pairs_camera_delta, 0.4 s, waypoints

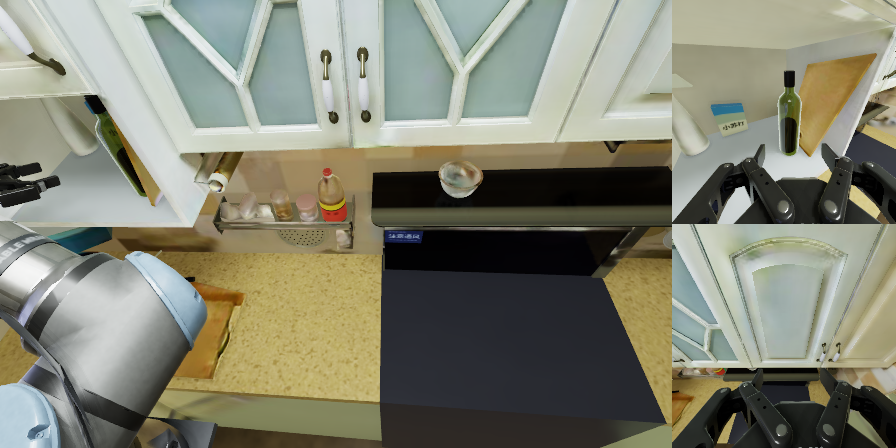R 567 -221 235, 13 -29 95, 99 -1 -14, 87. L -607 -108 754, 58 -40 71, 81 39 -45, 86. Camera 1292, -11 -64 -76

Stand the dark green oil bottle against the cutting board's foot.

done
